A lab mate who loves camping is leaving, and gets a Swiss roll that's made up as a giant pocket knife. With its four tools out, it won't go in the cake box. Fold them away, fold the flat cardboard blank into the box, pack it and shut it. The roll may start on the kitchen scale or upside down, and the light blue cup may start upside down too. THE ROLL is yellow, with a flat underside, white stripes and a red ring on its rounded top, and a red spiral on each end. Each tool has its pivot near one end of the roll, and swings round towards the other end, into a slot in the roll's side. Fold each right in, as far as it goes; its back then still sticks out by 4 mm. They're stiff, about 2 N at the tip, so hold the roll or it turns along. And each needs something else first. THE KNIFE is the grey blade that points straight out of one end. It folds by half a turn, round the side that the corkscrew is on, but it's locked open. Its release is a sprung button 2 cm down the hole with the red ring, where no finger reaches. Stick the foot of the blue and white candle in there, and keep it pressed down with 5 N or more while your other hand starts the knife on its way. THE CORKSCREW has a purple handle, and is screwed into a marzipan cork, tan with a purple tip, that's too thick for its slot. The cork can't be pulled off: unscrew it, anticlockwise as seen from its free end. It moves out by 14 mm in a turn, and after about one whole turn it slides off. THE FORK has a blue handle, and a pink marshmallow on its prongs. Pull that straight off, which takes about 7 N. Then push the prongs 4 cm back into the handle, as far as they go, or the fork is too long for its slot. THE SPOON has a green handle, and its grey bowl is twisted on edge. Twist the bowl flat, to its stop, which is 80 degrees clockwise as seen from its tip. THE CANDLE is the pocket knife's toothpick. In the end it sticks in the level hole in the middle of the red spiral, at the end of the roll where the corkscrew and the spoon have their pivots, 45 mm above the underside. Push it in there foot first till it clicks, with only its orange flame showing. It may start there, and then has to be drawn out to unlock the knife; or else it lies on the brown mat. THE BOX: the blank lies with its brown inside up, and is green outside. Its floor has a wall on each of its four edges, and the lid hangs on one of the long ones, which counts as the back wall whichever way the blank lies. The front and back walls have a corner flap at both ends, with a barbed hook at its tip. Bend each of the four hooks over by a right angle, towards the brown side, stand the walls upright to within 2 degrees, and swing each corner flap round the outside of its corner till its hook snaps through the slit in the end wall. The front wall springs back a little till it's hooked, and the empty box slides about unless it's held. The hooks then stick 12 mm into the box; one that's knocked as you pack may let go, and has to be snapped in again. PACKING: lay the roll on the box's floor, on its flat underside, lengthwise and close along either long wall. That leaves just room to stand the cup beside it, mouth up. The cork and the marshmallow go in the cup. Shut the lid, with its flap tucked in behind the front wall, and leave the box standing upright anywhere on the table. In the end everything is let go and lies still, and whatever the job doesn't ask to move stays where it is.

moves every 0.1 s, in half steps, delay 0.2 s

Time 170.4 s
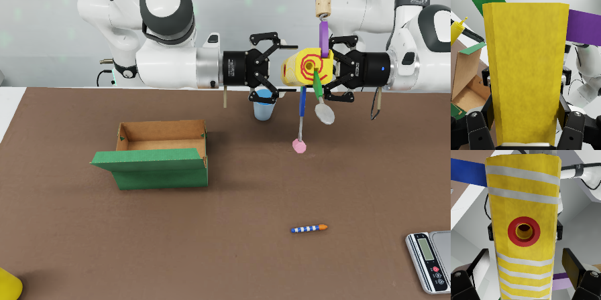C553 R542627399600500499501428569079e421588498 L542628399400500501500429570069e616586511

R500502500494498500460
R500502500494498500460
R500502500494498500460
hold
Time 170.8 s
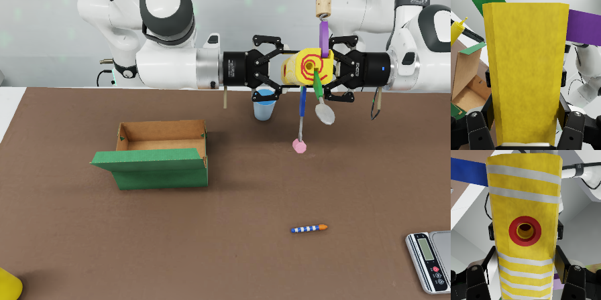C553 R542627399600500499501428569069e421588497 L542628399400500501500429570069e616586511

hold
hold
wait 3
R497502503
R497502503
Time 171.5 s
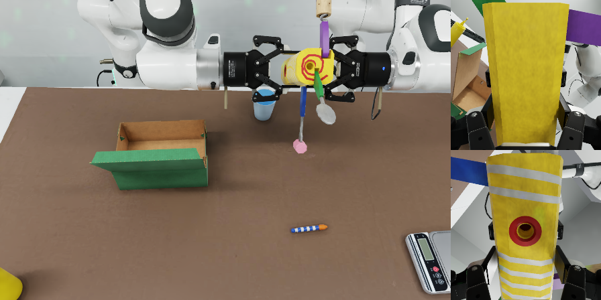C553 R542627399600500499500429570068e421588497 L543627399400500500500429571069e616586511

R499502504
R499502504
R499502504
R499502504
R499502504
R499502504
R499502504
R497502503
R499502504
R499502504
hold
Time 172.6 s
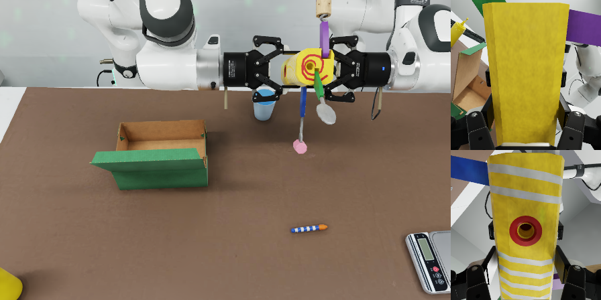C553 R542627399600500499500429571068e421588497 L543628399400500500500429571069e616586511

hold
hold
L499500502500500500519
L499500502500500500519
L499500502500500500519
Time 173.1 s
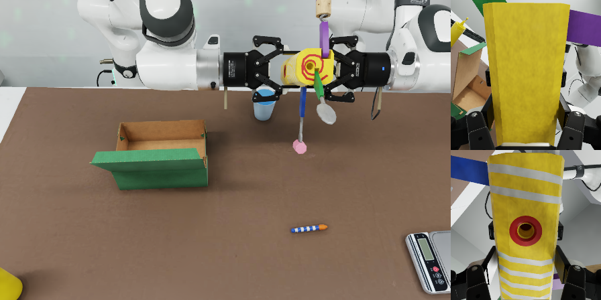C553 R542628399600500500500430571068e421588497 L543628399400500500500429570069e616586512

L501502498498500499514
R500490497505502497490 L506508492
R498488496505502497490 L508510491
R498488496505502497490 L508510491
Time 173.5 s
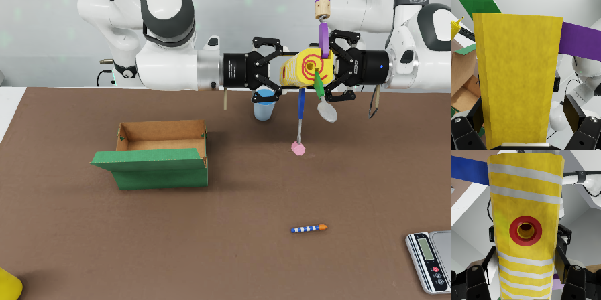C553 R542629400600502501501432573068e420588497 L542626401400499502502428570088e616586512

R498488496505502497490 L508510491
R498488496505502497490 L508510491
R498488496505502497490 L508510491
R498488496505502497490 L508510491
R500488497505502497490 L506510492
R500488497505502497490 L504510493
R500488497504502495490 L501510496
R500488497 L523510498
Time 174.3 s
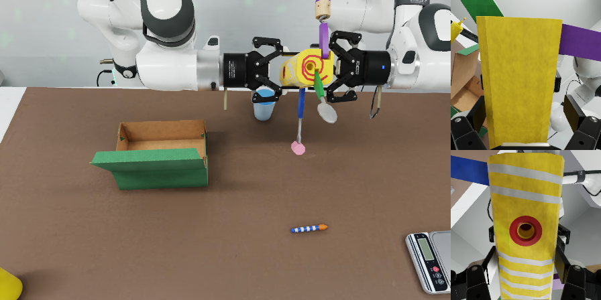C553 R542629400600502501501431572068e420588497 L542626400400499501501428570088e616586512

R500488497 L547510497
R500488497 L567510498
R500488497 L580508504
R475478489507496511490 L583508507
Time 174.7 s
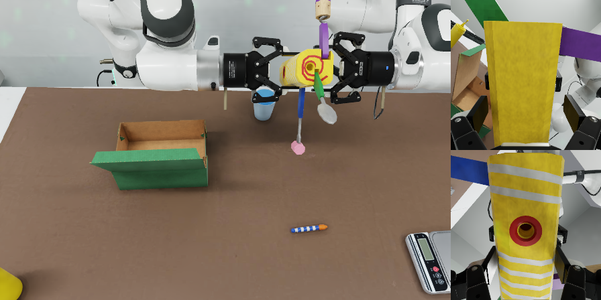C553 R542629400600502501500430572068e420588497 L545627399400499499500428570088e617586512

R449468483511490527490 L579508509
R449470483510490529490 L553508508498506499500
R434460479509488536490 L518498510497494487500
R427462481511486543490 L488488511498484477500
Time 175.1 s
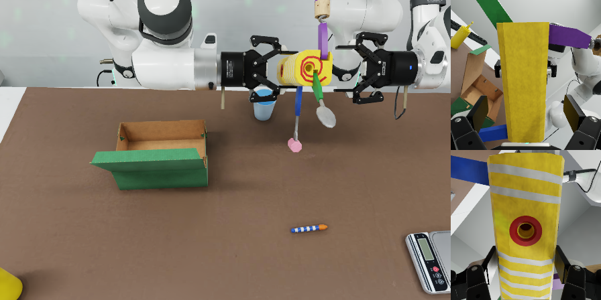C553 R539627398600505503501427568068e420588497 L558626399400499498499429570088e618586513

R444476489508488538490 L478488513499486476500
R436476483509488539490 L472476524500480472493
R430480480510486545490 L471476531501474467493
R421510478513486553490 L470478530502466463489
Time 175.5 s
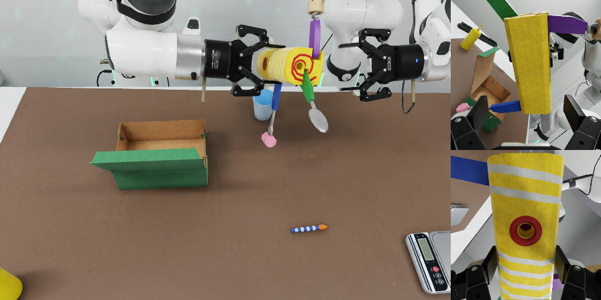C553 R530621395597520511509423564068e418588497 L557624397401506492490430571088e618586518

R418530467513486553490 L467476533502464460500
R442534467510490537490 L479486532502474470500
R444548464512490536490 L481488529502474470500
R440558463512490542490 L485494521501470467500
